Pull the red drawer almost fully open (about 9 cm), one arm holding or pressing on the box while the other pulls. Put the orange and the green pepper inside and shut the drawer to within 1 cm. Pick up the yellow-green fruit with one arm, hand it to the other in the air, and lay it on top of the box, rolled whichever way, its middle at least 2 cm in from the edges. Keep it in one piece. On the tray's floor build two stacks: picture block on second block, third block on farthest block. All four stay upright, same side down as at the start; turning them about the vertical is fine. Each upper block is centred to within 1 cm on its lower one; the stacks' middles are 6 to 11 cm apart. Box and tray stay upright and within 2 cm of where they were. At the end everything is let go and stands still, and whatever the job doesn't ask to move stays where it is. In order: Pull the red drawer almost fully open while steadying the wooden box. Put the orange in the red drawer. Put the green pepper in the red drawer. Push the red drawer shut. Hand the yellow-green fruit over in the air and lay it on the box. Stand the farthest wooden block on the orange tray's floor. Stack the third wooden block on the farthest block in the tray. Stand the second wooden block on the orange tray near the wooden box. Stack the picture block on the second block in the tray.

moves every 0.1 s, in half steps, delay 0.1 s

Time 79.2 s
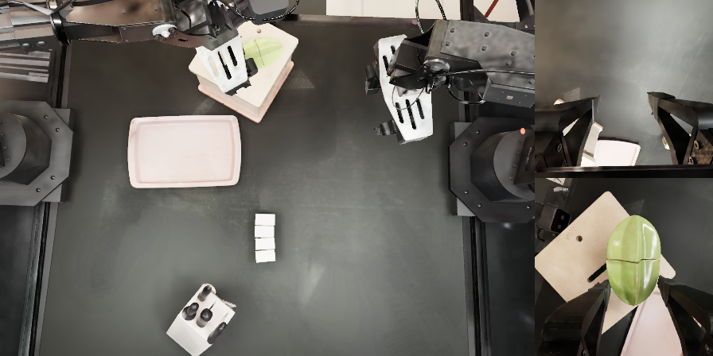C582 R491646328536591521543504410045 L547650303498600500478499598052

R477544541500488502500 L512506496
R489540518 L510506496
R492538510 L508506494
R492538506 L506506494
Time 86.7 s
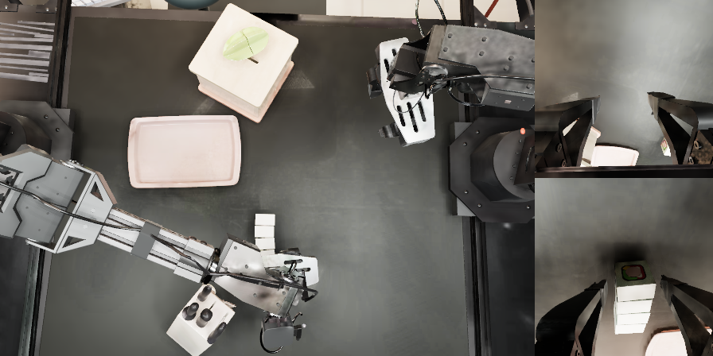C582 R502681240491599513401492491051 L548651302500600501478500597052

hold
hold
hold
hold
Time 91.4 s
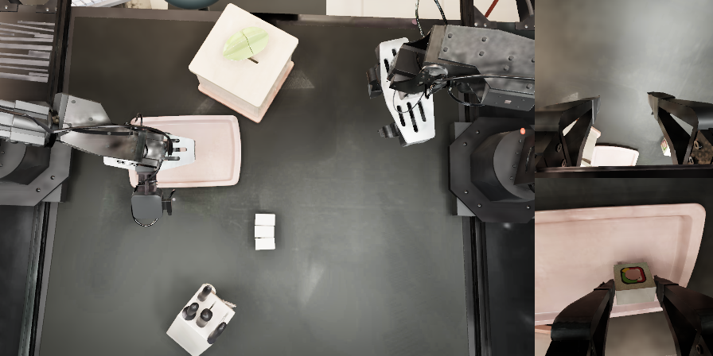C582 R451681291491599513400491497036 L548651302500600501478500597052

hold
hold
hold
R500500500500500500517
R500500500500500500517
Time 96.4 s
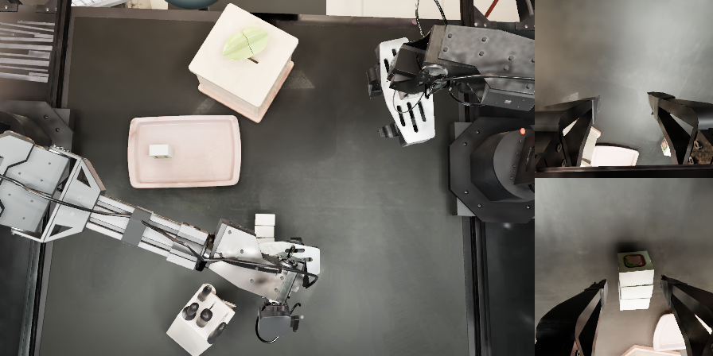C582 R504677245494599513400494498051 L548651302500600501478500597052

R488538502502498506500
R490530502502498506500
R490528502502498506500
R490526504504498506500
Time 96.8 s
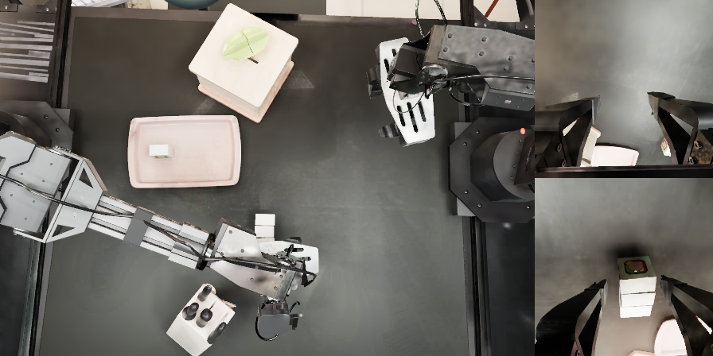C582 R503679245494599512400494498051 L548651302500600501478500597052

R490526504504498506500
R492522502502500506500
R494512500
R496506500
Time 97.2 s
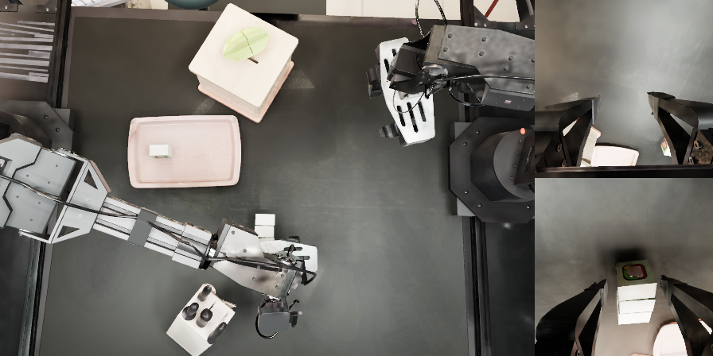C582 R503681246492599513400492497051 L548651302500600501478500597052

R498504498
hold
hold
hold
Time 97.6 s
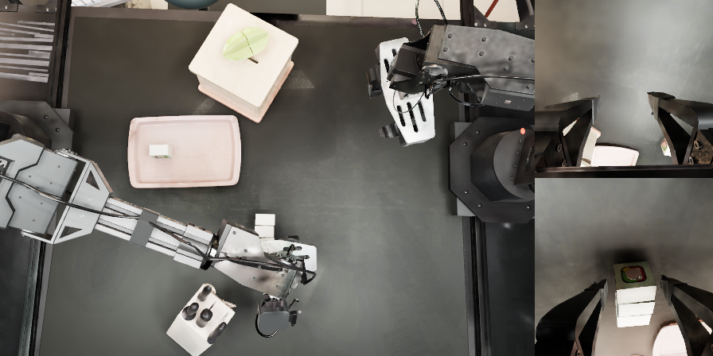C582 R502682246491599514400491497051 L548651302500600501478500597052

hold
R500498498500500500492
R500498500500500500492
R500498498500500500484
R502498498500500498484
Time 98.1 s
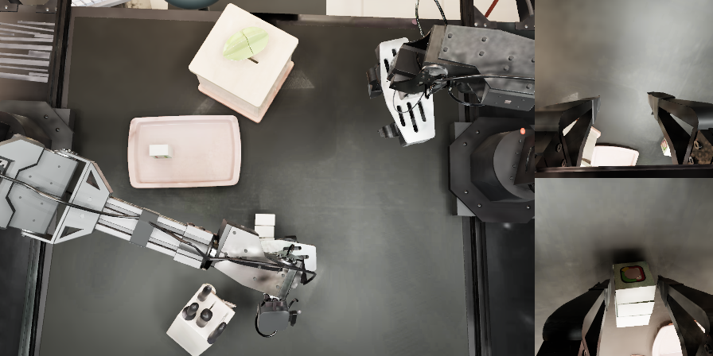C582 R502682246491599514400491497039 L548651302500600501478500597052

R502498498500500498484
R502498500500500500484
R502498500500500500492
R502500500500500500492
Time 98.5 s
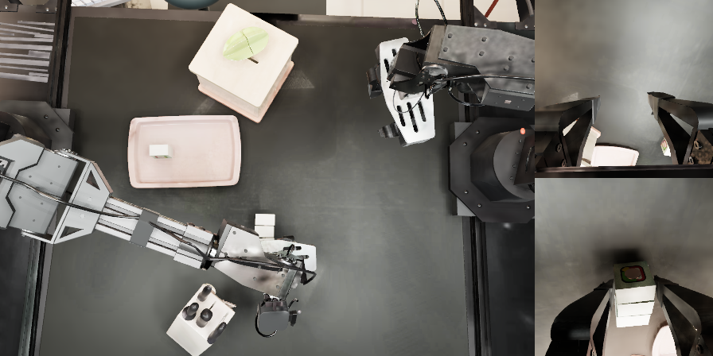C582 R502682246491599514400491497037 L548651302500600501478500597052

R506486488494500496492
R509474476486498494490
R509440476492500496490
R511408484500500498490
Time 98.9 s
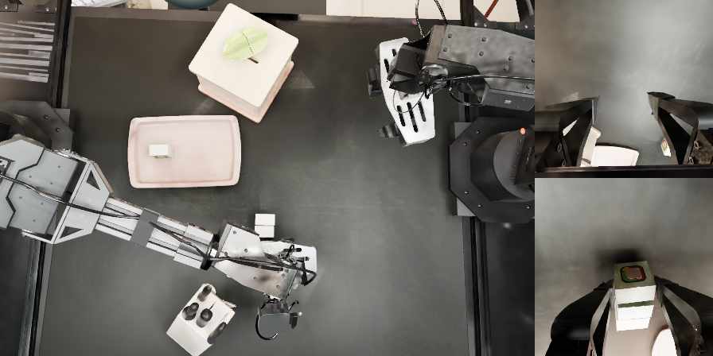C582 R503678244491599510400491496037 L548651302500600501478500597052

R509388518506502498490
R507386548506502498490
R497416592
R488446632
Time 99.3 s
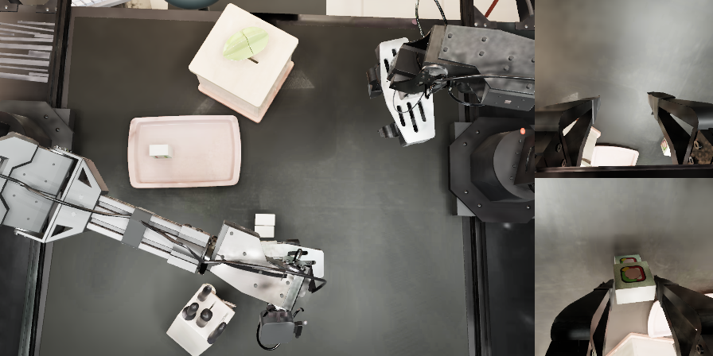C582 R503665248490599514401490499037 L548651302500600501478500597052

R463470649
R443480646502498498490
R418482627
R403484611
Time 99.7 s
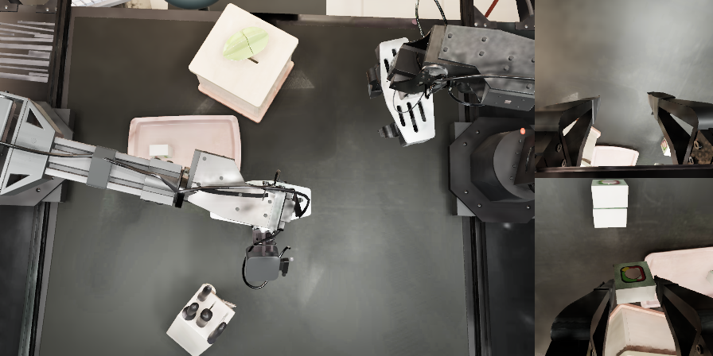C582 R492662275490599514400490498037 L548651302500600501478500597052

R387486596
R377490588
R364494566500502498490
R357496548
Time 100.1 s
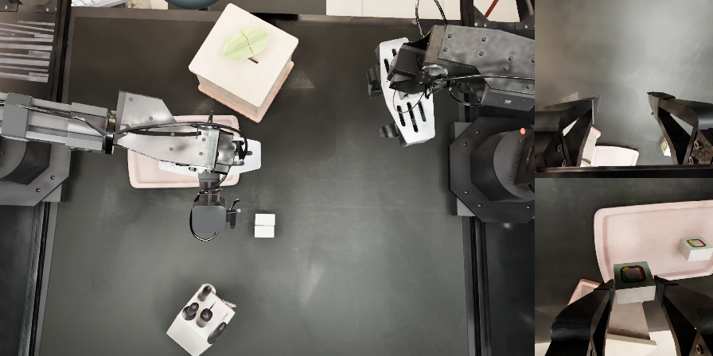C582 R474660288491599513400492498036 L548651302500600501478500597052

R365508524
R374520508
R418542501
R456558499
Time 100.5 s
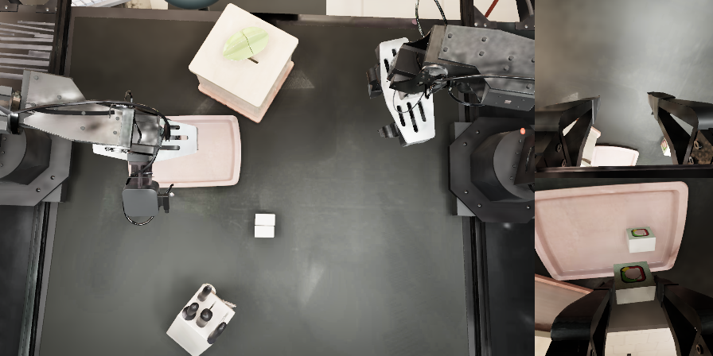C582 R453662291494599513400494499036 L548651302500600501478500597052

R480548499
R488530498
R490518498500500506490
R490516500502500506490
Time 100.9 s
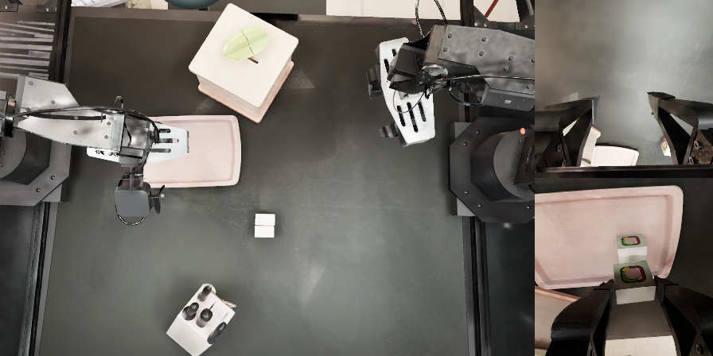C582 R452665291494599513400495499036 L548651302500600501478500597052

R490516500502500506490
R490516500500500508490
R492510500
R496504500
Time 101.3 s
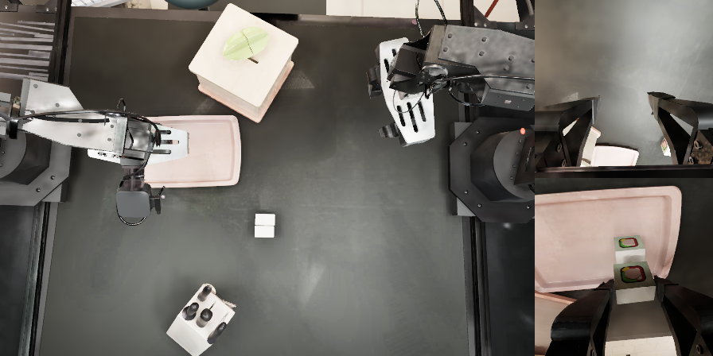C582 R452667291492599514400492499036 L548651302500600501478500597052

hold
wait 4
R500510498502500500490
R500522496504498500490
R500522496
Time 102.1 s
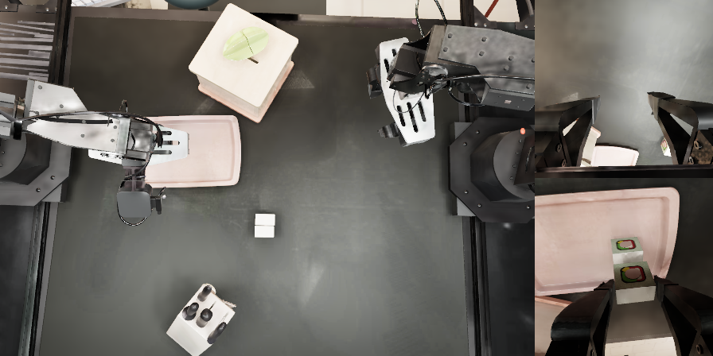C582 R451669291491599514400491498036 L548651302500600501478500597052

R500518496
R500514500
R500512500
R500508498
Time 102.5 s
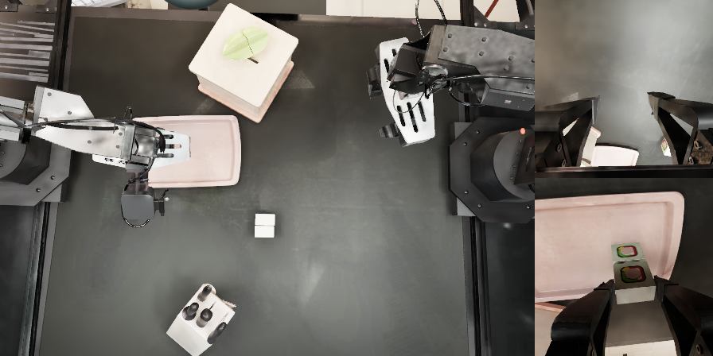C582 R451671291491598515400491498036 L548651302500600501478500597052

R498504498
R498502498
R500500500
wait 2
R500500500502500500517
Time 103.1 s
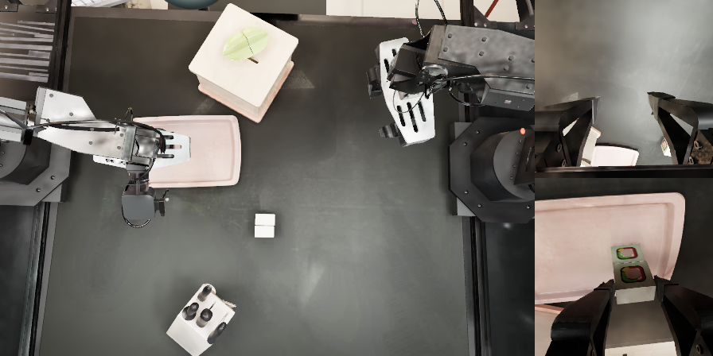C582 R451671290491598515400491498038 L548651302500600501478500597052

R500500500502500500517
R500500498500500500511
hold
hold
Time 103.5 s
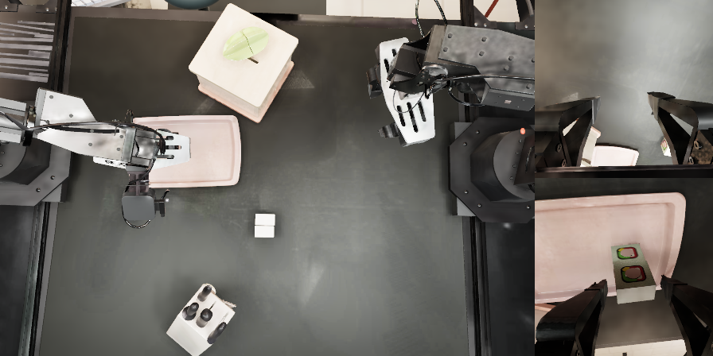C582 R451671290491598516400491498051 L548651302500600501478500597052

hold
R506480500500500494500
R512458502500500486500
R516428496500494494500
R520408491500488504500
R535436477500450500500
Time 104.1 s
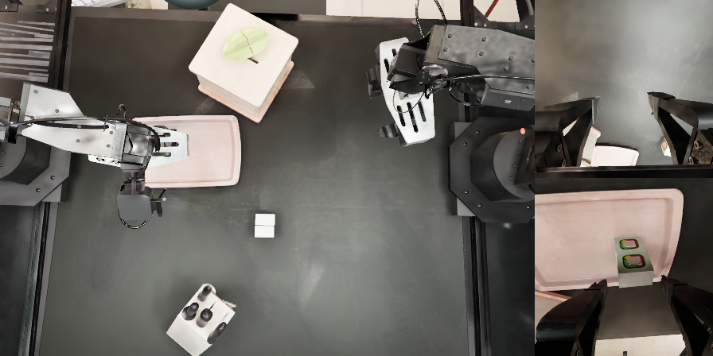C582 R452663290491598516400492495051 L548651302500600501478500597052

R549468462502414488500
R563498452504396484500
R568508448504394484500
R570512448503394482500
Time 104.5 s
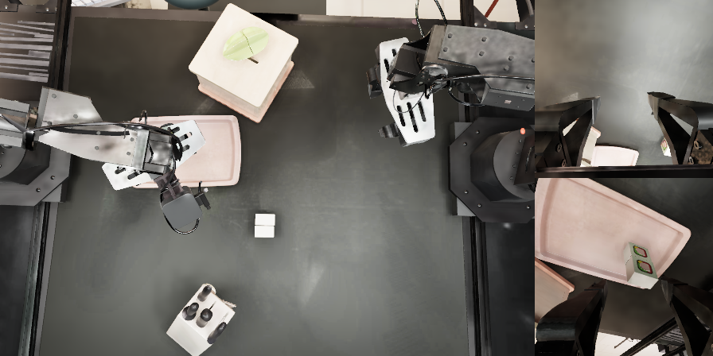C582 R461661283490599513422500437051 L548651302500600501478500597052

R572512448503392482500
R574510448503392480500
R576510448503392480500
R576508448503394480500
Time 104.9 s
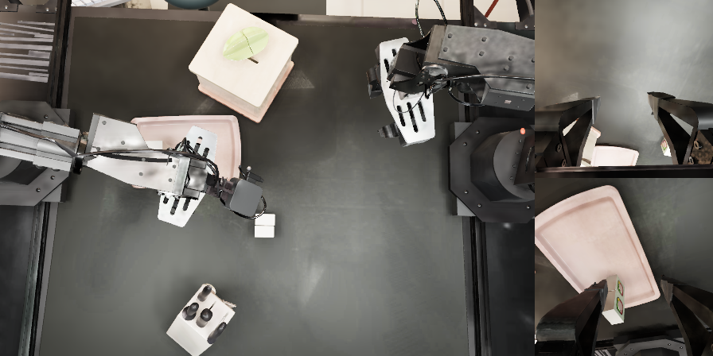C582 R472664274491599511483509402051 L548651302500600501478500597052

R576508448503394480500
R574508450503392480500
R574506450503392480500
R574506450505394480500
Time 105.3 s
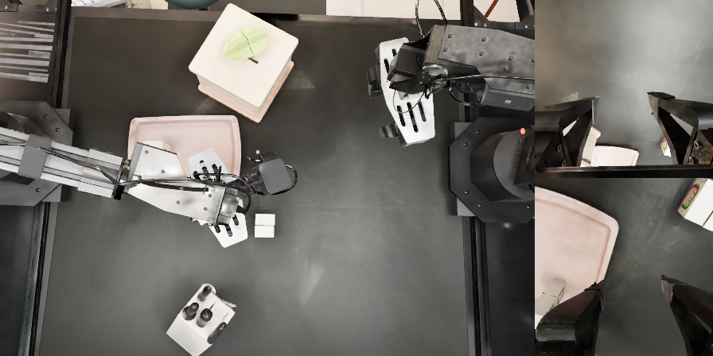C582 R485669264495599510560511421051 L548651302500600501478500597052

R574504450505394480500
R575504452505396480500
R573502452505396482500
R559498462504416484500
